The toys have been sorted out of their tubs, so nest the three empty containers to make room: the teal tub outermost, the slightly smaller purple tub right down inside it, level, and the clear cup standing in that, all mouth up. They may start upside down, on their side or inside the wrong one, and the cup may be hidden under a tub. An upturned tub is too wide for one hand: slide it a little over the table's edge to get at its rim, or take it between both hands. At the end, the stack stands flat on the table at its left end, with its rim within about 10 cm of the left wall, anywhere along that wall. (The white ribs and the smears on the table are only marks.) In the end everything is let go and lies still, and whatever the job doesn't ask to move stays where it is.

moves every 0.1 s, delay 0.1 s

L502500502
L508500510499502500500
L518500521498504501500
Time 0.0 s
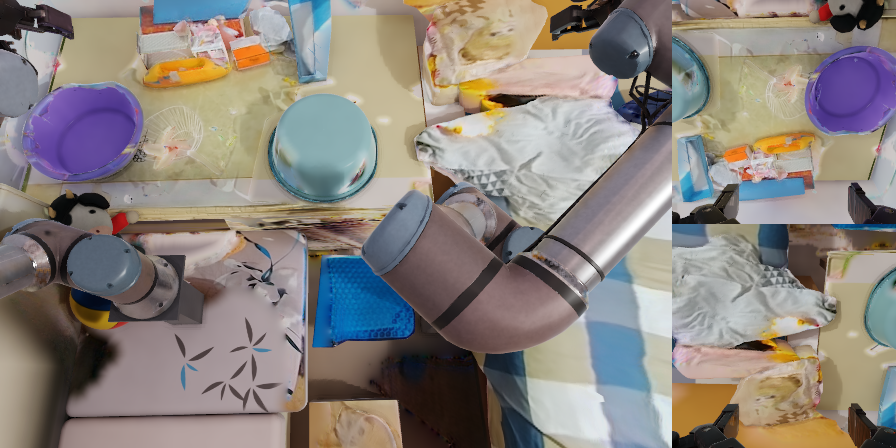C569 R613654403500588547400502497087 L372652396499587549400500498087

L531501535496507501500
L546503550495510502500
L562507564493513502500
L578513576492516503500
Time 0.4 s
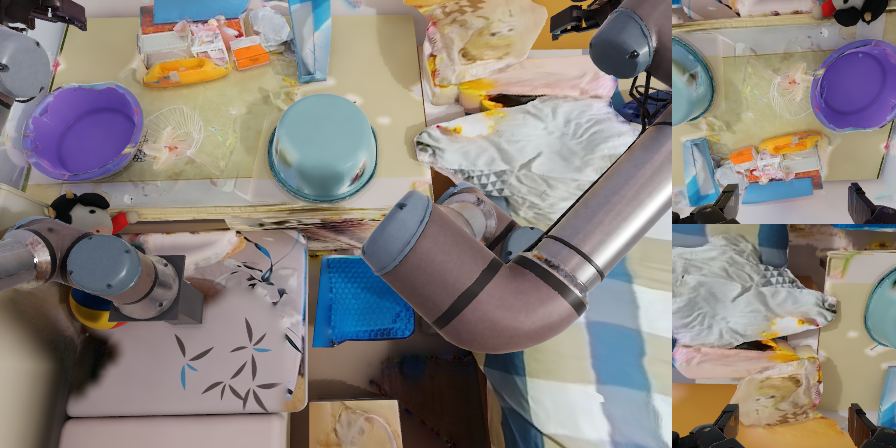C569 R613654403500588547400502497087 L378653403501589546400499503087

L595522585490519504500
L578520568492515503500
L591529571492516503500
L605541574491518504500
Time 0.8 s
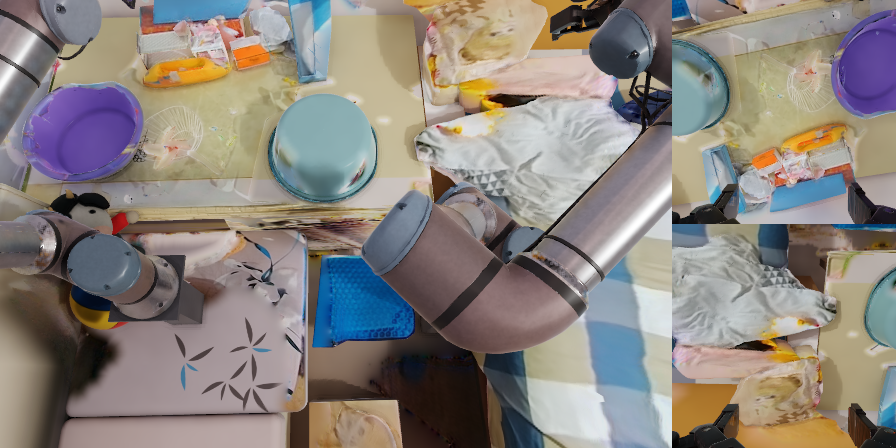C569 R613654403500588547400502497087 L397657422504592539401497517087

L586535559493514503500
L604548563492517504500
L620564564491519504500
L599554550492516504500
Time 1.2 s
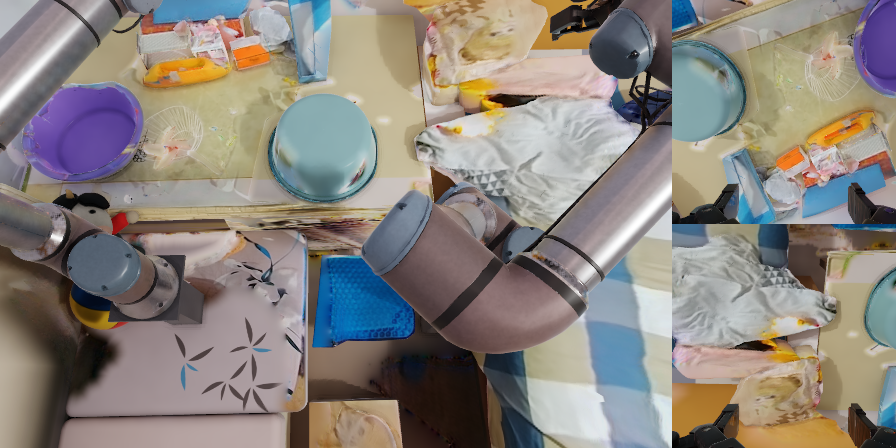C569 R613654403500588547400502497087 L422667441507595531405496532087

L617571550491518504500
L587555535494513503500
L606573535492516504500
L581557524494512503500
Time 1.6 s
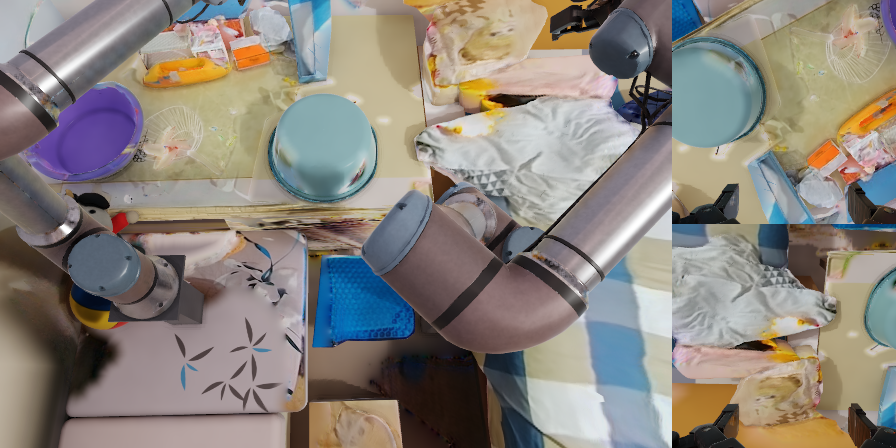C569 R613654403500588547400502497087 L446682453507597524410496544087

L601578524493515504500
L578562516495511503500
L597584514493514504500
L575566509495511503500
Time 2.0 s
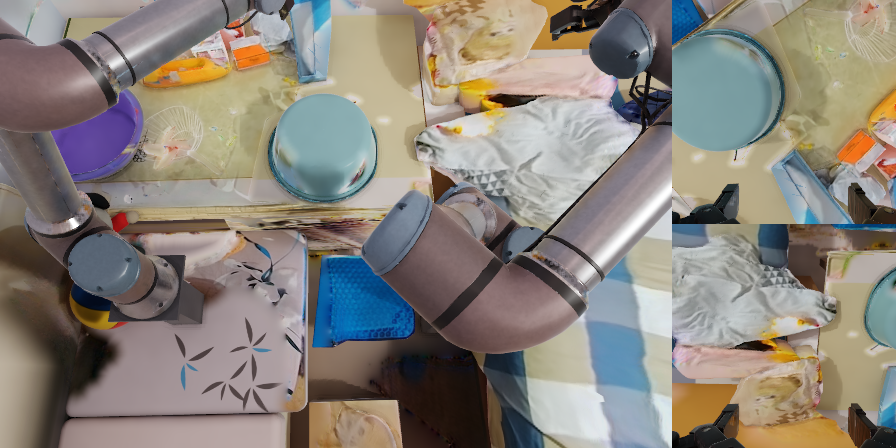C569 R613654403500588547400502497087 L465697458507598518415496553087

L592587505494514504500
L603605499493516505500
L585588497494513504500
L591602490493514504500
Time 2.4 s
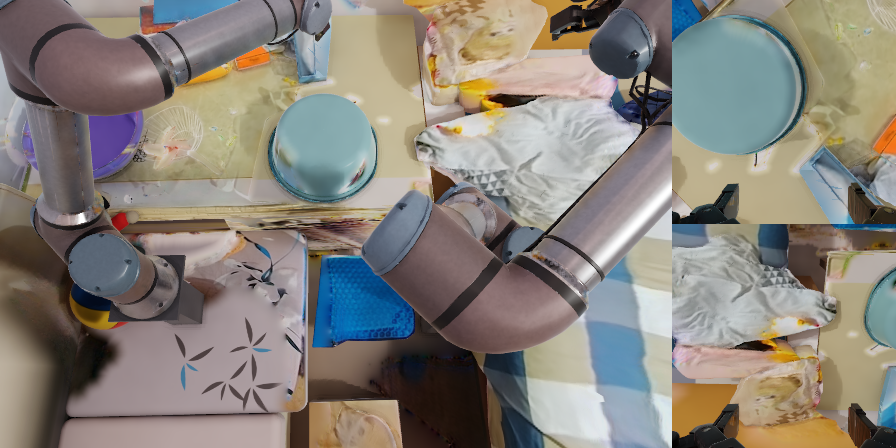C569 R613654403500588547400502497087 L486717461506599512422497562087

L565576491495510503500
L570588485494512503500
L571595480494513504500
L572601475494513504500
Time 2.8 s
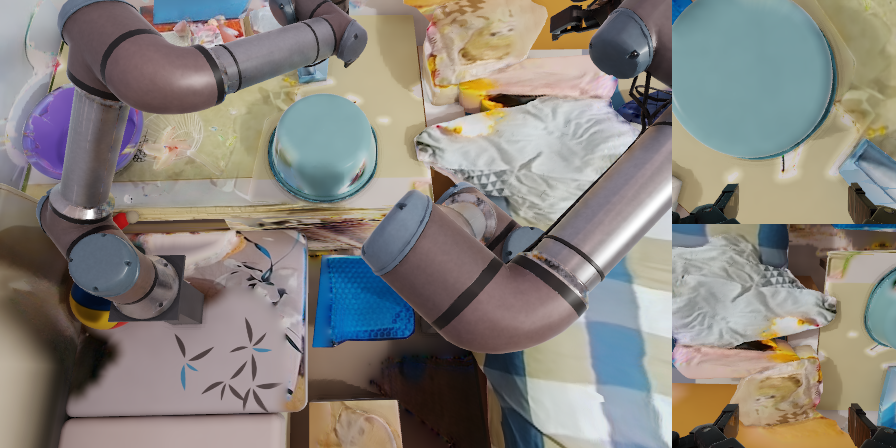C569 R613654403500588547400502497087 L506740459503600506429498571087

L556581479496510503500
L549575478496509503500
L539563480497508503500
L530550484497506502500
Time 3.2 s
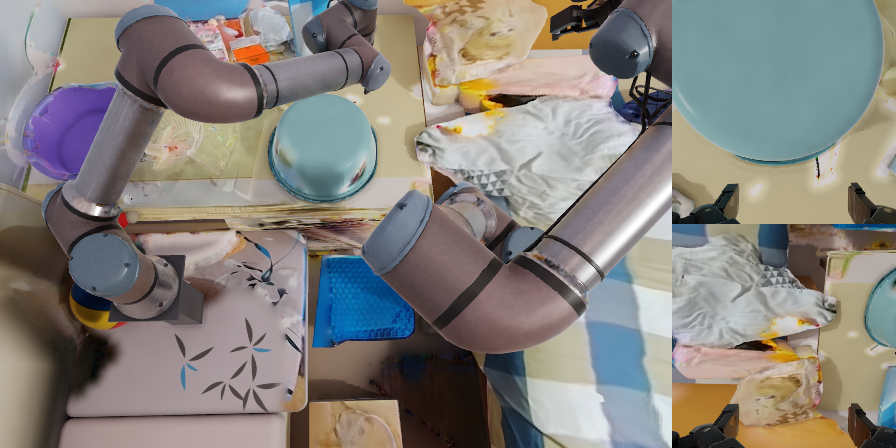C569 R613654403500588547400502497087 L519759455501600502435499576087

L521534488498504501500
L513521493
L507511496
L504506498
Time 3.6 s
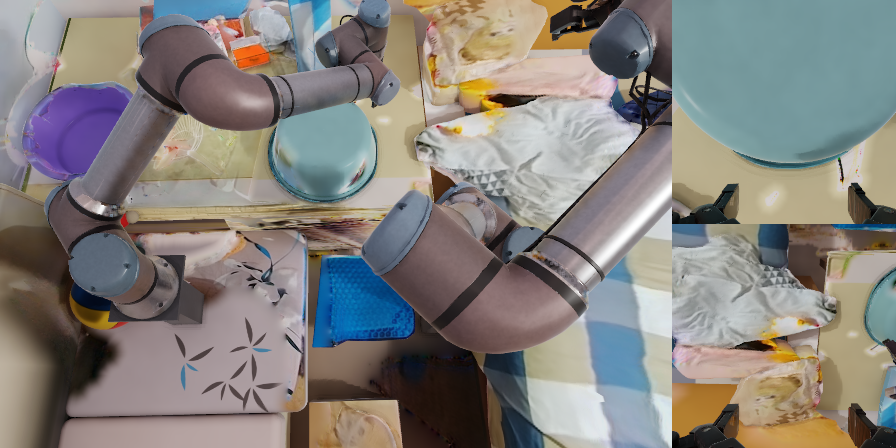C569 R613654403500588547400502497087 L525768452500600500438500578087

L502503499
L502502499
hold
hold
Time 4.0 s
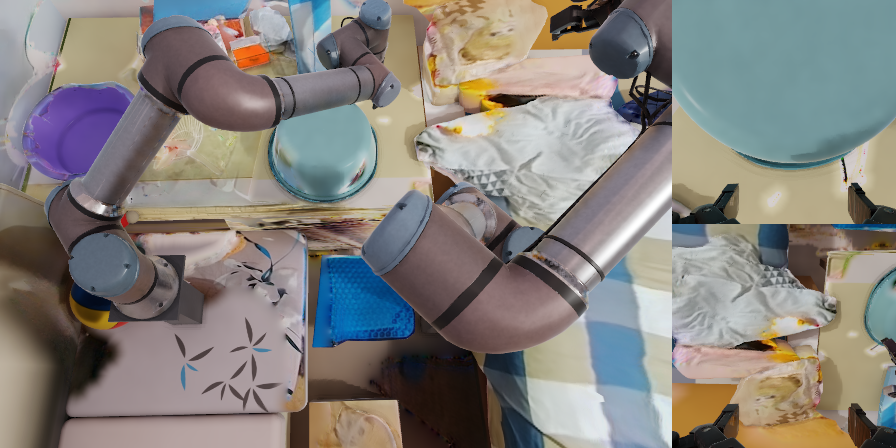C569 R613654403500588547400502497087 L525769451500600500438500579087

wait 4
L500505500
L500511500
L500517500500501501500
L500522500
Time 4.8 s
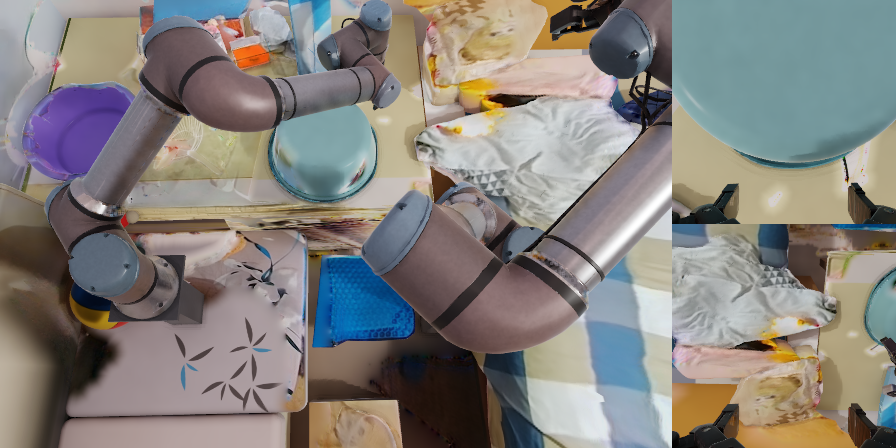C569 R613654403500588547400502497087 L526771451500600500438500579087

L500524499
L500524500
L501524500
L501525500
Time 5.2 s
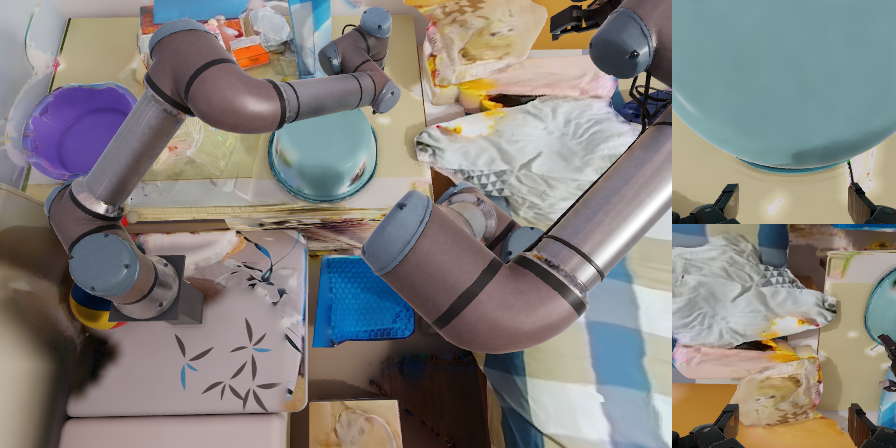C569 R613654403500588547400502497087 L526775451500600500439500579087

L500524500
L495518496
L490512493
L485507490
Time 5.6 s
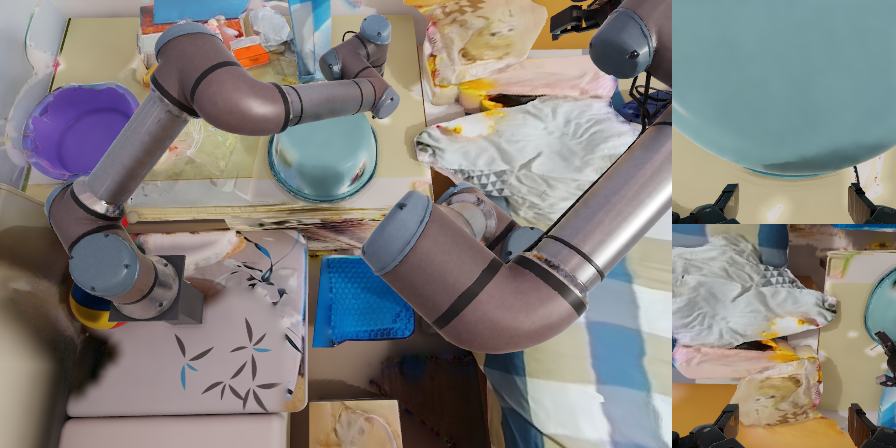C569 R613654403500588547400502497087 L526781451500600500439500579087

L482504488
L482498487
L481498487
L480498486
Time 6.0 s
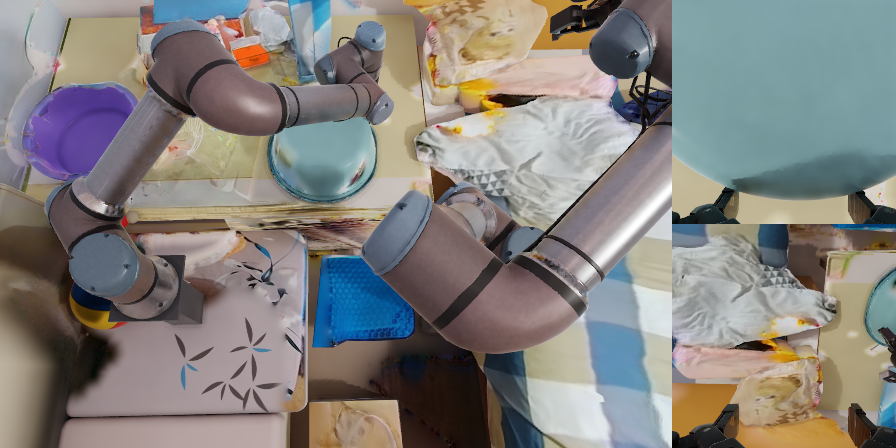C569 R613654403500588547400502497087 L522783448499600500439500579087

L479497486
L482497488
L482497488
L482498488
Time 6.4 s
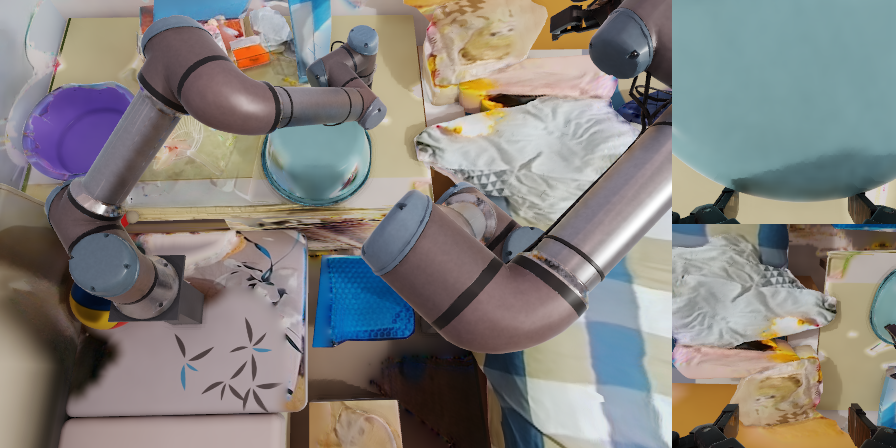C569 R613654403500588547400502497087 L518783445499600500439500579087

L481498487
L480498487
L479498486
L479497486
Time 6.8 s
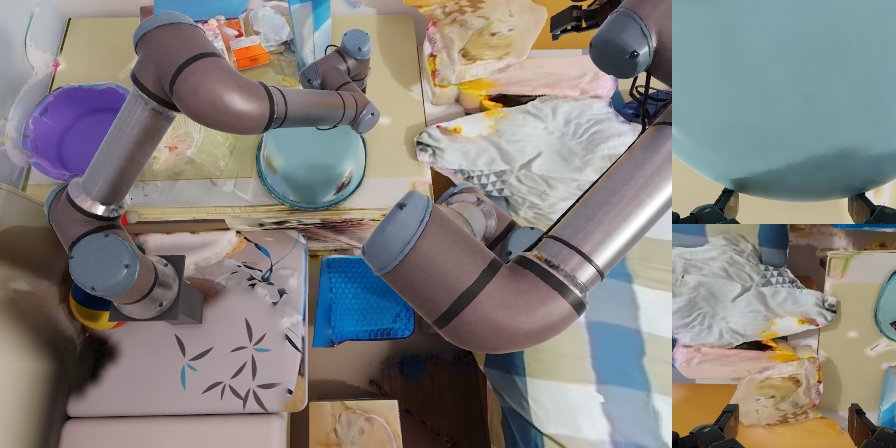C569 R613654403500588547400502497087 L513783441499600500439500579087

L479497486
L484497490
L484498490
L483498490
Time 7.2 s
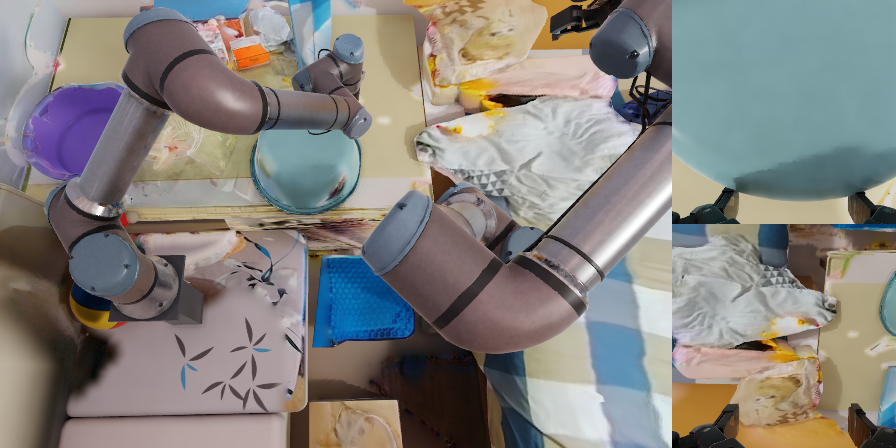C569 R613654403500588547400502497087 L509783438499600500439500579087

L481498489
L480498488
L479498487
L479498486
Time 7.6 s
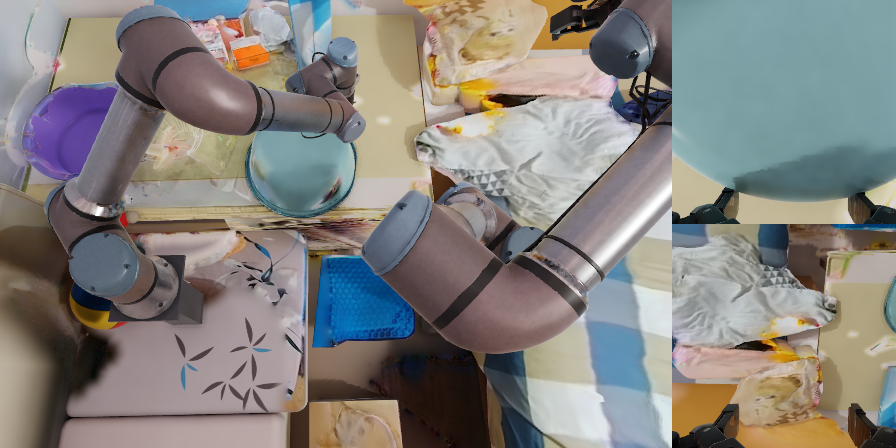C569 R613654403500588547400502497087 L504783435499600500439500579087

L479498486
L484498490
L484498490
L483498490
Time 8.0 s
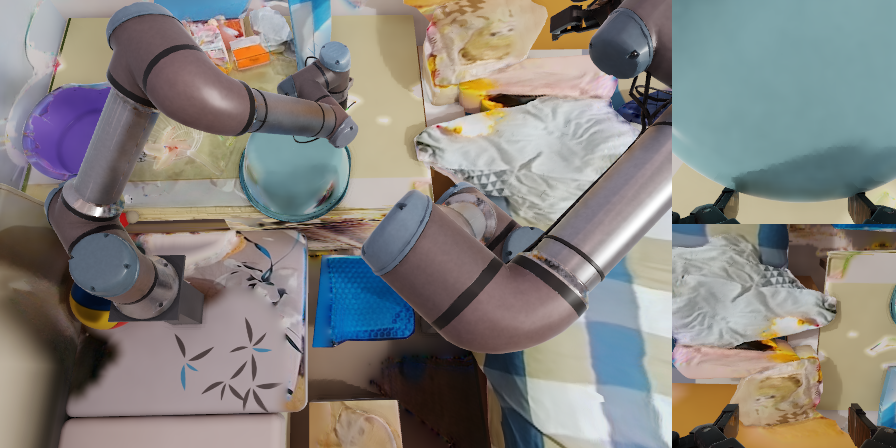C569 R613654403500588547400502497087 L500783431499600500439500579087

L481498488
L480498487
L479498487
L480498488
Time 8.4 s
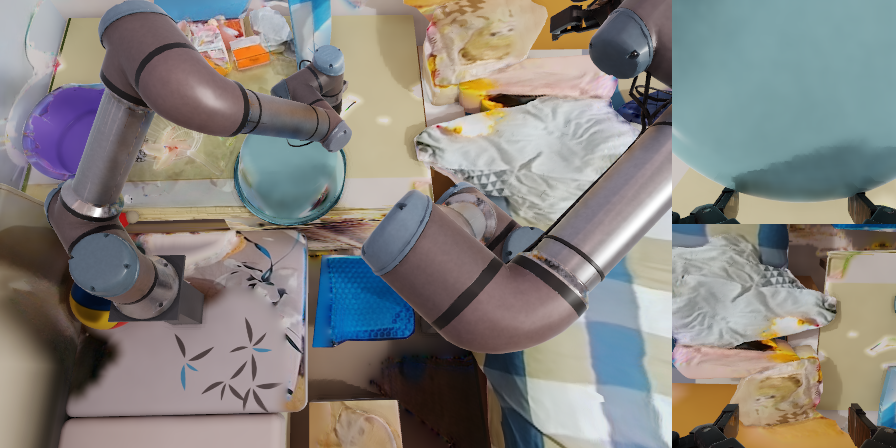C569 R613654403500588547400502497087 L497783429499600500439500579087

L480498487
L480498487
L482498488
L484498490
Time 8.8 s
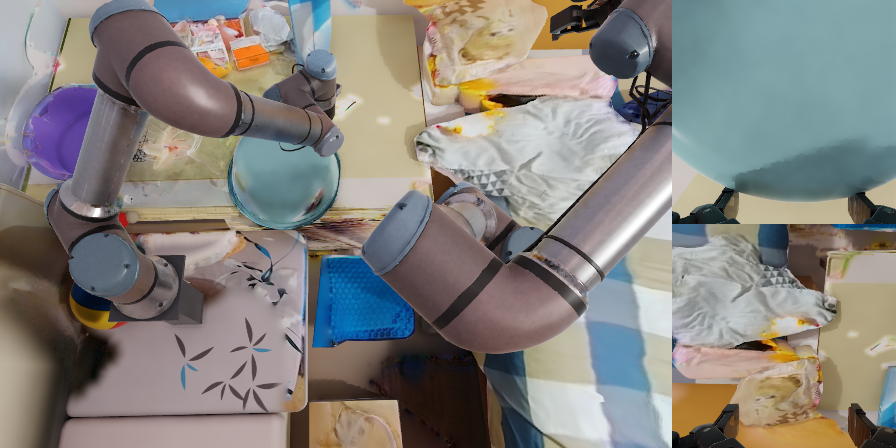C569 R613654403500588547400502497087 L492783425499600500439500579087

L487498492
L492488495
L496478498
L498461497504500500500
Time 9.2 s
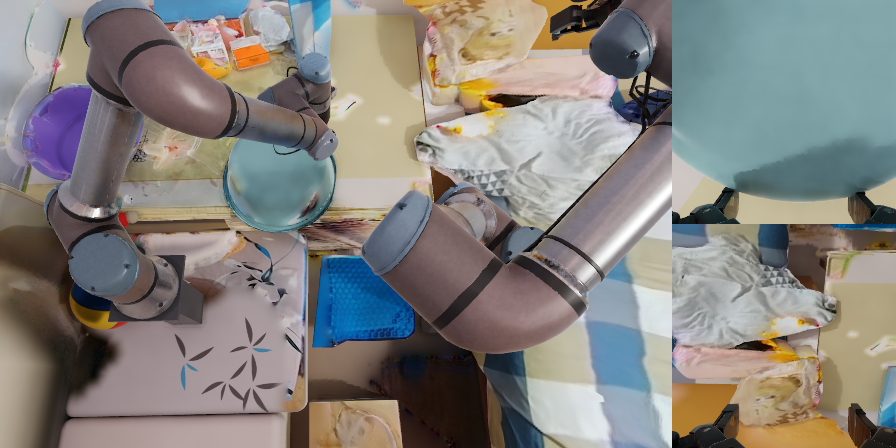C569 R613654403500588547400502497087 L489781423499600500439500579087

L498447494507499501500
L502440480514497502500
L506436468520495502500
L510435457525493503500
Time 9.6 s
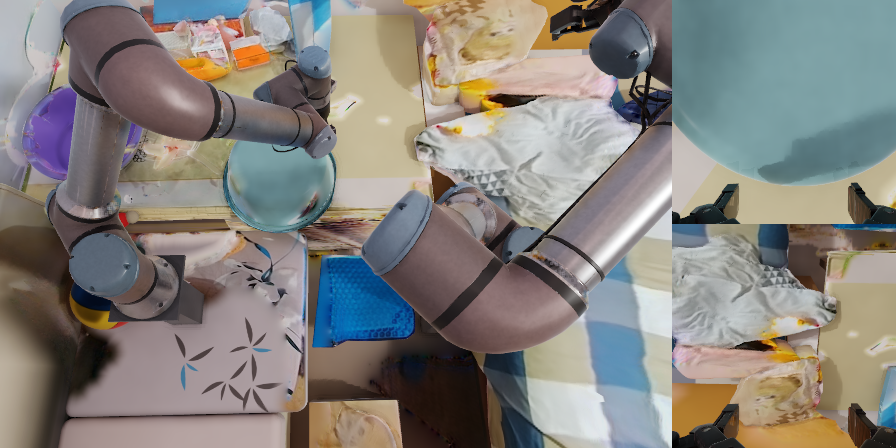C569 R613654403500588547400502497087 L489771421498600505439495579087

L512435450528492503500
L513434447530491503500
L514434445531491503500
L513434444531491503500
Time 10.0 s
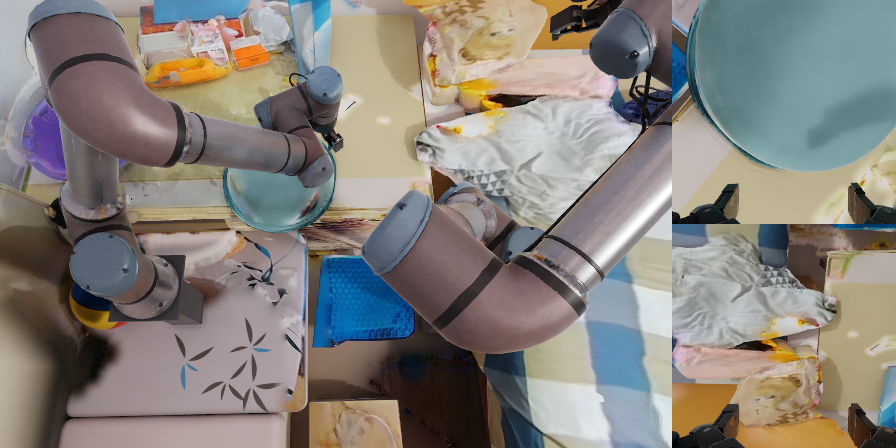C569 R613654403500588547400502497087 L493756410493596526435476572087

L513434444531492503500
L510450457524494502500
L507465471516496501500
L503479484509498500500
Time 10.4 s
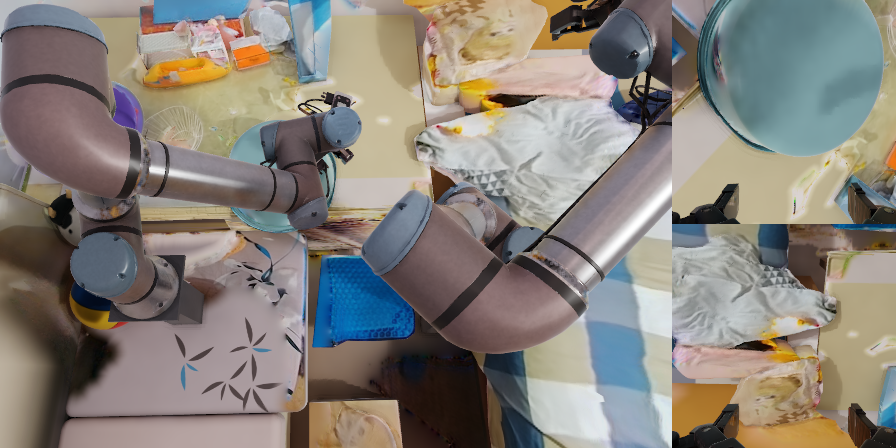C569 R613654403500588547400502497087 L497741398487587548431458559087

L501489492505499500500
L500494496
L499497498
hold
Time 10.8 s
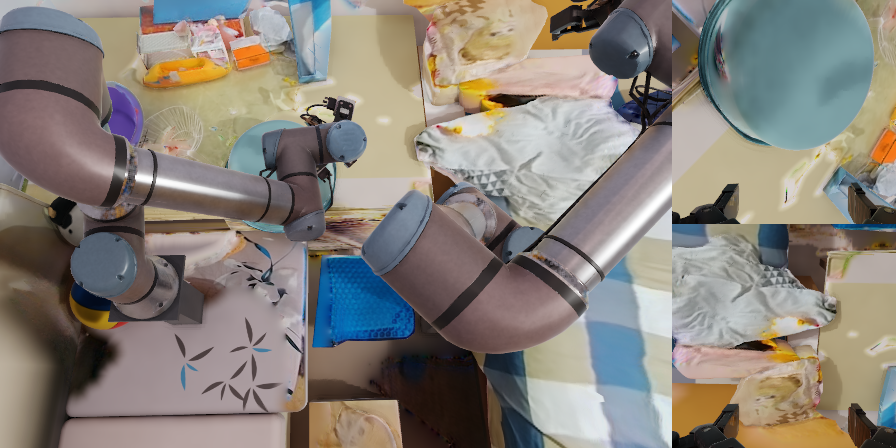C569 R613654403500588547400502497087 L498738395486584553431454556087

hold
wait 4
L501505498
L502518490500499504500
L502536477501499510500
